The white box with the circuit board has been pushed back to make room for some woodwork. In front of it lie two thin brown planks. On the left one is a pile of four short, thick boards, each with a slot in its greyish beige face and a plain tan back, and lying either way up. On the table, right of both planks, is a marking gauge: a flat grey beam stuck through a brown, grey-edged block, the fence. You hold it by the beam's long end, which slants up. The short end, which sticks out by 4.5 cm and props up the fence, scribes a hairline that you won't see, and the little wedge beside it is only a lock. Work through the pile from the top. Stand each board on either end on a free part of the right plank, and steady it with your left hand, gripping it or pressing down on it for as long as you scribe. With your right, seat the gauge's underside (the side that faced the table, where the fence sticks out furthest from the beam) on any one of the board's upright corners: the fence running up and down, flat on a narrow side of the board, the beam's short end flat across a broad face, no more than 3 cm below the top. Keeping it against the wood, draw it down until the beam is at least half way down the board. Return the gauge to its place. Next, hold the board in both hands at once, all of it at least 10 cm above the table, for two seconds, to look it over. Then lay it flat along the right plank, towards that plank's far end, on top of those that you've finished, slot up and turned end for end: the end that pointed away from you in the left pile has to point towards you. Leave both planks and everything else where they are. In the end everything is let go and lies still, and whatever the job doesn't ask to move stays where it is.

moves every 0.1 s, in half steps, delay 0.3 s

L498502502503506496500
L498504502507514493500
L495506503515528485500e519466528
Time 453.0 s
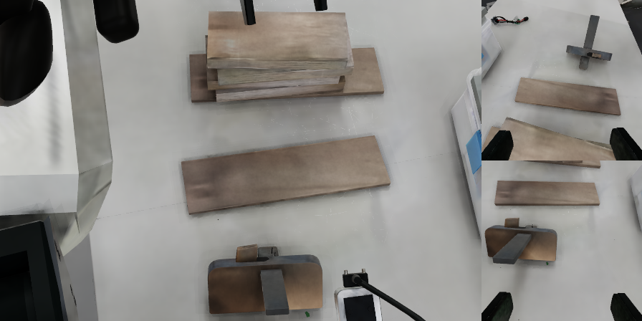C568 R524702275499578562599493510086e467668212 L508697378519556420404493472086e432668420

L493506505521538478500e524456535
L490512508530550473500
L490512508533560468500
L490510508534562464500
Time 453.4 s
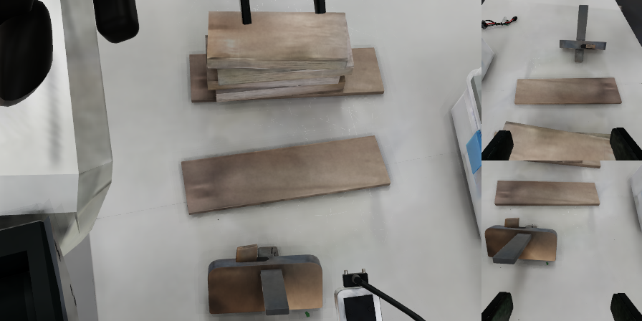C568 R524702275499578562599493510086e467668212 L507697378512561422401503487086e434664423

L488512510536562464500
L488512508536564464500e522454523
L490512508536564464500e518452522
L490514510534562464500
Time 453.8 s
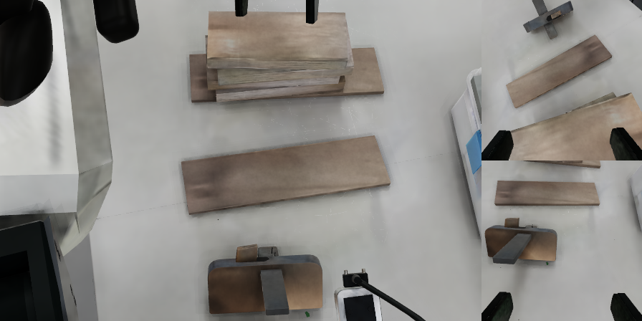C568 R524702275499578562599493510086e467668212 L504700380499577436409525532086e440656427

L490516510534564464500
L490524508533562466500e503462515
L491530506534562464500e501458516
L490530510530554469500
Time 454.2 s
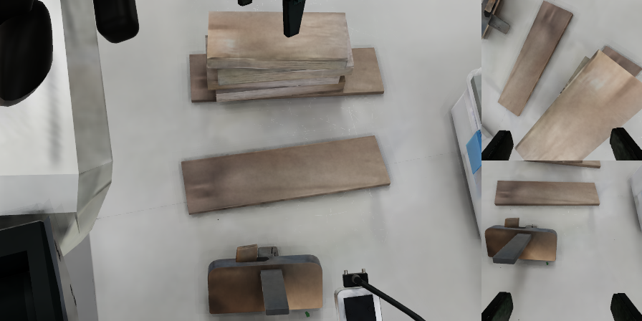C568 R524702275499578562599493510086e467668212 L502704382497591460443532576086e443649431

L491526506525546476500
L491520502517532485500e500476508
L492512500510520490500e502472509
L499504504505508493500
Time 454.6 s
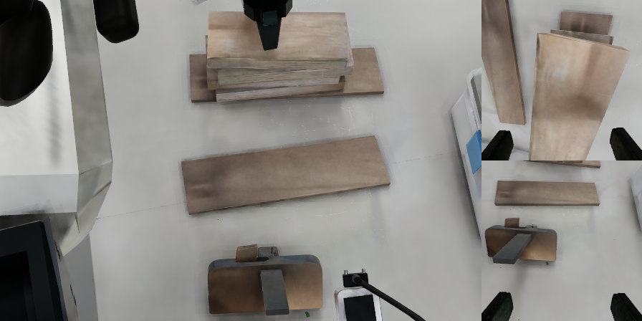C568 R524702275499578562599493510086e467668212 L500709384508598481487520597086e443643433

L498502500
hold
hold
hold
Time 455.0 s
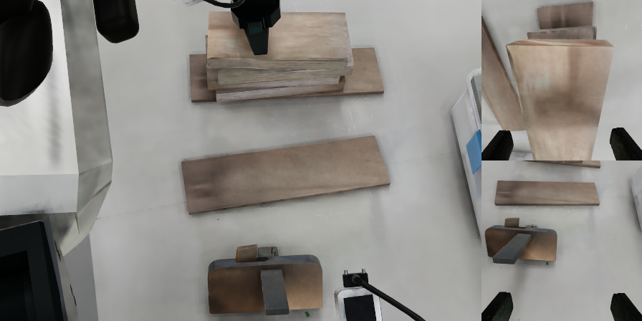C568 R524702275499578562599493510086e467668212 L500711384513598486500514599086e443640434

L500508498
L502516498502500502500
L502514498
L504512499e510492500
L506514499e512492500
L507514495
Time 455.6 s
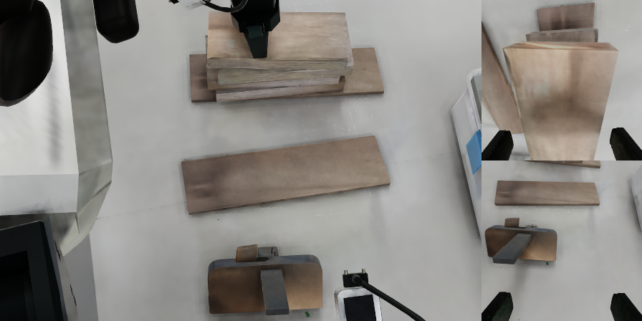C568 R524702275499578562599493510086e467668212 L499713384512598487500514599086e443641434

L506512489
L504508489
L505510497
L506514499502500500500e513498496
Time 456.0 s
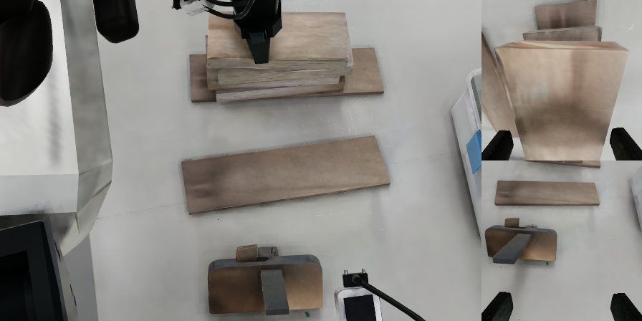C568 R524702275499578562599493510086e467668212 L500716383512598487500513599086e445641433

L506516501510500500500e522500492
L507514503516500499500
L506512499516502499500
L506510499516502499500
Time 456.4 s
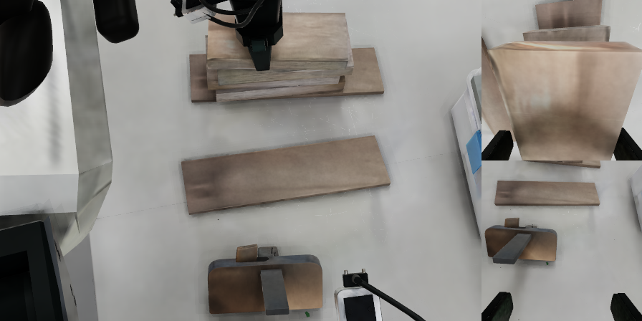C568 R524702275499578562599493510086e467668212 L501719382511599489500511599086e447643432

L504506499508500500482e522498494
L503502496502500500482e513490498
L504498501500500500488
L504498501500500500488
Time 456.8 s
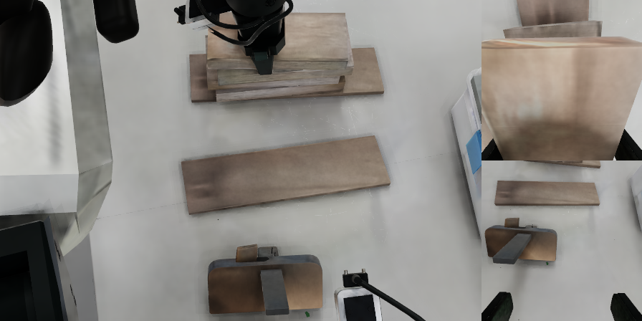C568 R524702275499578562599493510086e467668212 L502722383512599500500500600084e451645430

L502498502500500500488
hold
hold
hold
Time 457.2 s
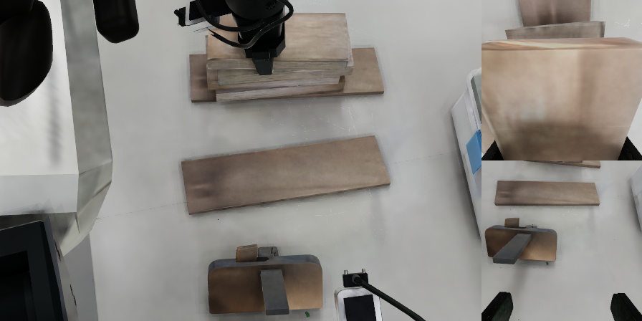C568 R524702275499578562599493510086e467668212 L502722383511599500500500600081e453644430

hold
R493498507492500500500 L502484500
R483496513484502501500 L502468500
R466488530465502499500e537454477 L501448496498498500490
R451484541451502499500e574424474 L498436491494494501490e510446512
R439490549443500499500 L495446483482482507490e503444515
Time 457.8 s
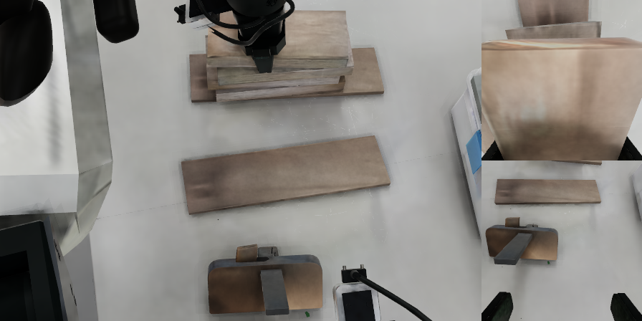C568 R523702276499581559599494510086e469667212 L502720383511599500500500600081e453642430

R435498553439500500500 L492460476473472511490
R445526544447498498500e645400573 L488468469464462515490
R455550534454500497500e618432594 L484468466458458518490
R465552524468498498500e578466582 L482470466456456518490
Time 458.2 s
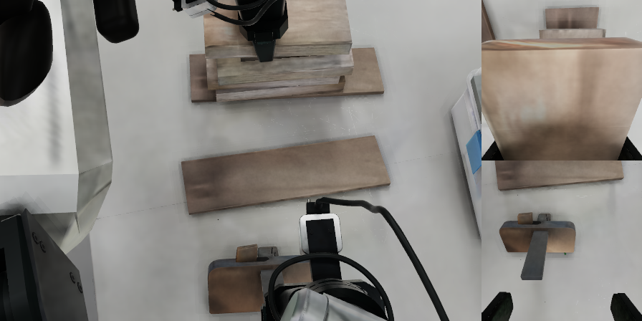C568 R512700285499596528600499506086e485654211 L500709380507599491491509599081e453634433

R478540518480496498500 L484470466456454518490
R492518509490500500500 L480472466457454520490
R497504504e514476511 L480472466457456522490
Re512466502 L478478465455456522490
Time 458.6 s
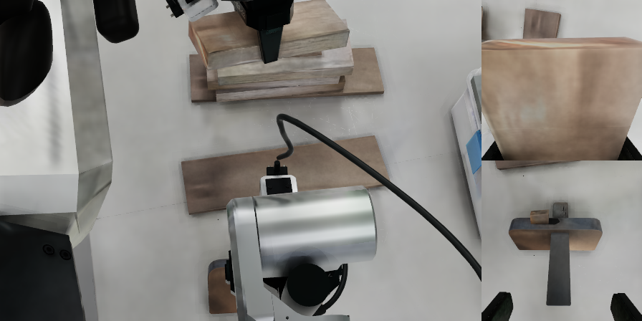C568 R504708291500600502600500506086e505642225 L498701371502592462460536584081e447630435

R503500496 L476484465455454520490
L470496466457456522490
Re508472502 L466504465457458522490
Re511460504 L464510464455456522490
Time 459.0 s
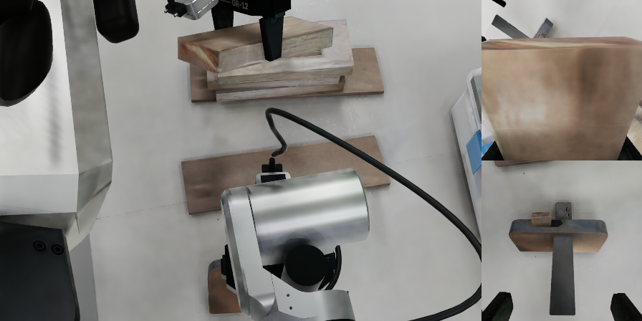C568 R503709292500600500600500506086e508639229 L495695363508575435430551551081e438628438

R503498496 L460512464455454524490
L460514464455454524490
L463512462453456521490
Re511458508 L465510463453456521490
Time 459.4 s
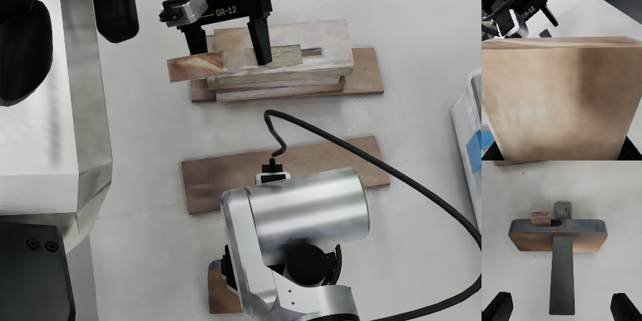C568 R503709292500600499600500506086e510635230 L490695356522553418413549509081e427631438

Re512454511 L464510464453454523490
R505498497 L469512461453454521490
L473516460455456520490
L488528455464466517490
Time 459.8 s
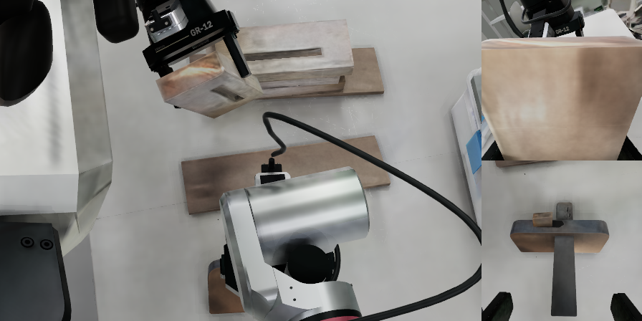C568 R503709292500600500600500506086e511632230 L483697349544530415412532466081e409645431

Re508466510 L500536447471474515490
Re508464510 L513546456480482508490
L517554467487490504490
L514546482494496501490
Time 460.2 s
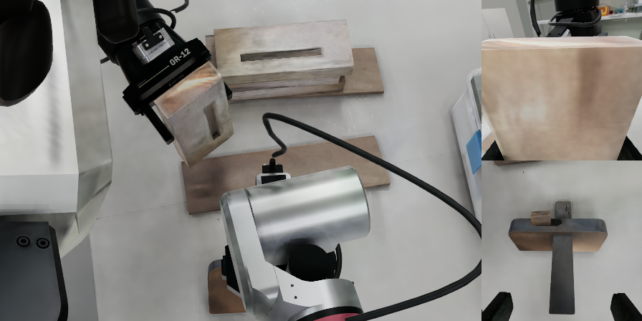C568 R503709292500600500600500506086e511630231 L480702341563515424423508437081e392659415

L508534491
L503516496
Re503482505 L501502496
Re503484505 L501496496
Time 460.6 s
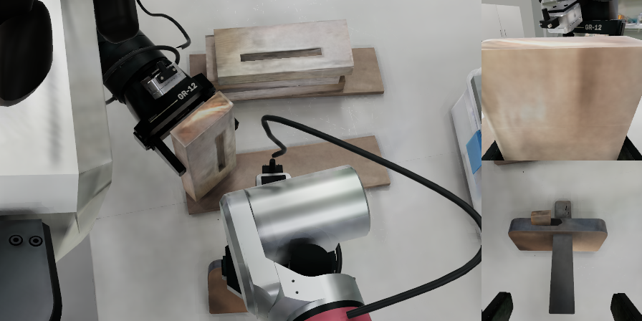C568 R503709292500600499600500506086e512627232 L483713336568511428427501431081e391668404

L499496496
L499496496
L499496496
L499496496
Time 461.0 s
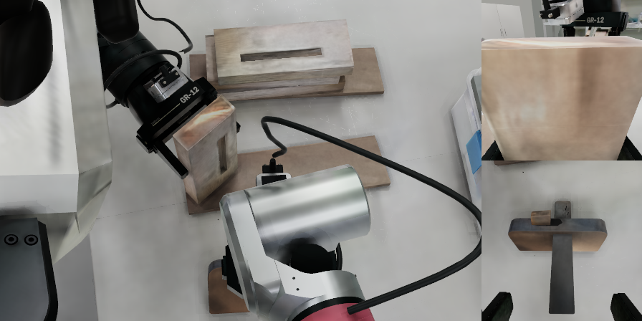C568 R503709292500600499600500506086e512625233 L483714336568511428427501431081e392670403

hold
hold
hold
hold
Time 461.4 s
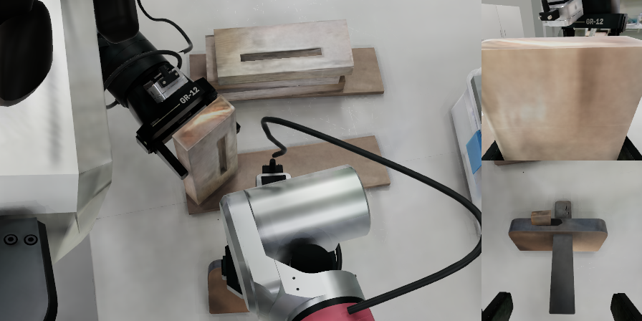C568 R503709292500600499600500506086e512625233 L483714336568511428427500431081e392670403

L500504500
L500506500
L500508500
L502508500
L502508500
L502506500
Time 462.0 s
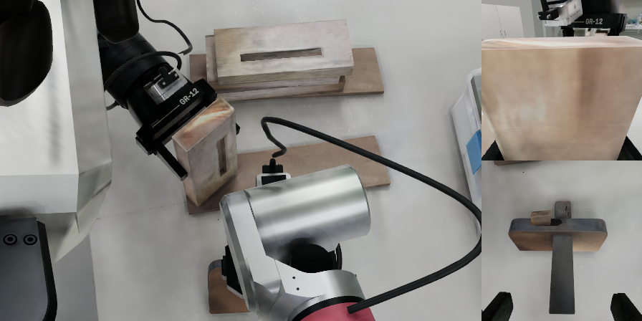C568 R503709292500600499600500506086e512625233 L483715336568511428427500431081e392670402

L502506500
L502508500
L500508500
L500508502
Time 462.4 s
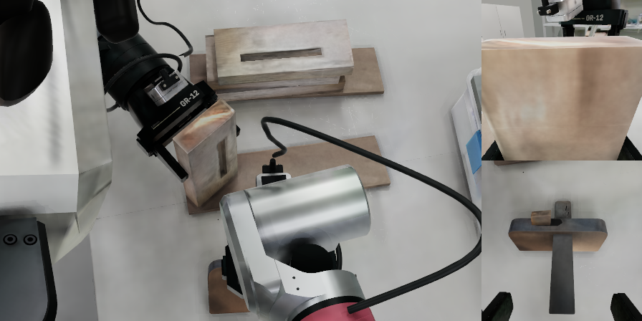C568 R503709292500600499600500506086e512625233 L483716336568511428427500431081e392671402

L502512502
L500500500500500500490
L500500500
hold
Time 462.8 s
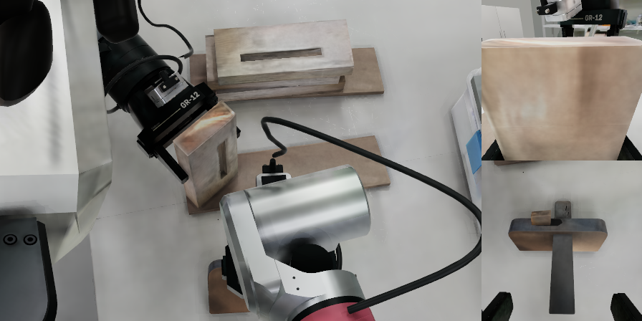C568 R503709292500600499600500506086e512625233 L483716335568509427427500432081e393671401

hold
hold
R500518502502500500478 L500502502500500500514
R500536502502498498478 L500502502500500500505
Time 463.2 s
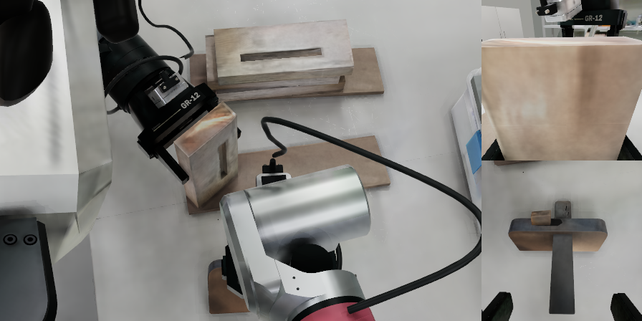C568 R503709292500600499600500506086e512625233 L483716335568509427427500432081e393671401

R496558499500498500474
R496570501500500502484
R494562499500500502492
R494548499
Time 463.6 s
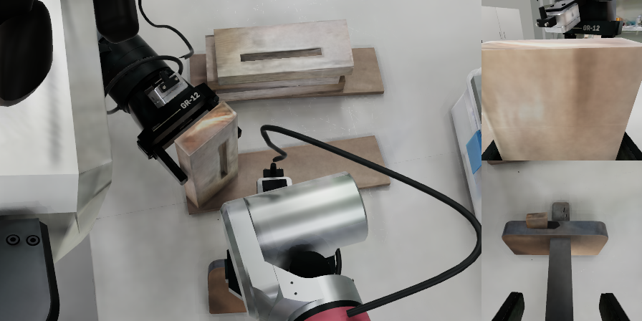C568 R504714292501600501600499506062e512627233 L483716335568509427427500432084e393671401

R496526501500498500463
R496508501500498500463
R498500502500500500477
R498500502500500500485
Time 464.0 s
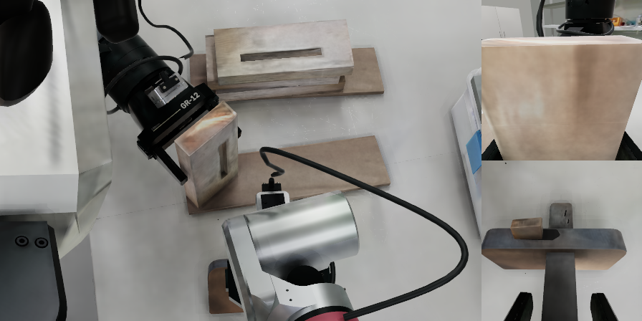C568 R504725292501600500600499506043e512634235 L483716335568509427427500432084e393671401

R498500502500500500485
R500500502500498500485
hold
hold
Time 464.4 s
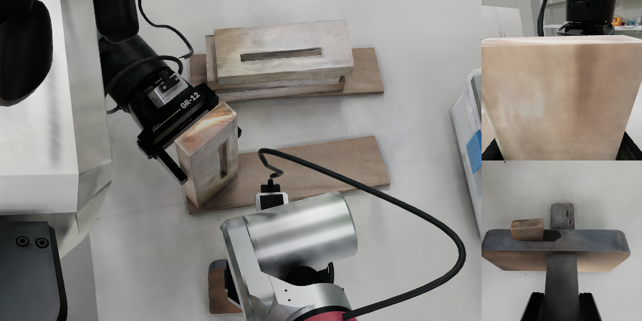C568 R503725292501600500600499506029e512635235 L483716335568509427427500432084e393671401

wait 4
R500484500 L502484500
R500468500 L502470500
R502442500502502500490 L500442500
R500426500504506503490 L498420502
R488434500514516511490 L496404499
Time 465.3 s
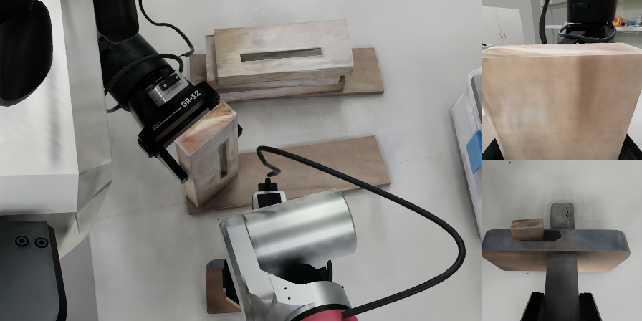C568 R503724292500600500600500507029e512633234 L483714335568509427427500432084e392670402

R476448497523524519490 L496402499
R463462491531534528490 L498412500502502500500
R457472490536540534490 L498426500502504500500
R454476487536542536490 L500454500508514500500
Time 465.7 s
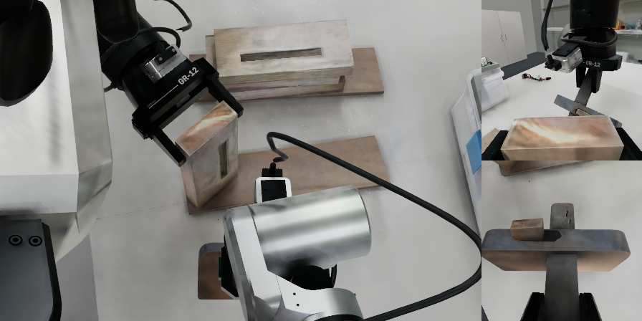C568 R500711293493600507600507499029e510626228 L484697335568509427427500432084e391663410

R453476489538542536490 L504476501515524499500
R455476489538542536490 L510490502523540498500
R458480488535544537490 L512494502529552497500
R460484494535544537490 L514498511536560495500
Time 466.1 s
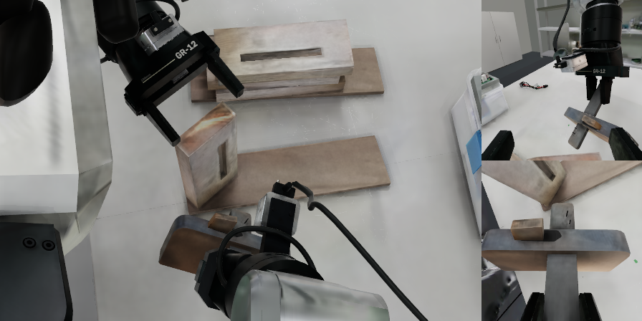C568 R490705292475589538591535478029e497620212 L484685335563512423423502437084e398653421

R466488495535544537490 L515496515540564495500
R469492500535544539490 L519496518542564494500
R472494507537546542490 L521494518540566494500
R475496512538548544490e457556479 L525498519538566493479
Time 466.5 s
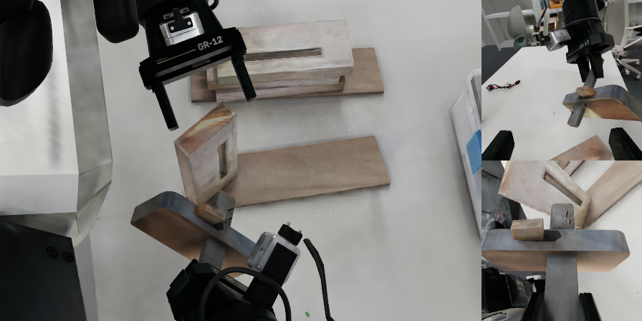C568 R481700292470566569570564469029e485618202 L485684336530530409405511472084e426639436

R475496515540548545490e451570480 L527502519538566493479
R477498514539544540490 L525512519538564495488
R477496514539542540490 L525520517536562495500e605524441
R476498518534538535490 L522518514529554497500e589518440
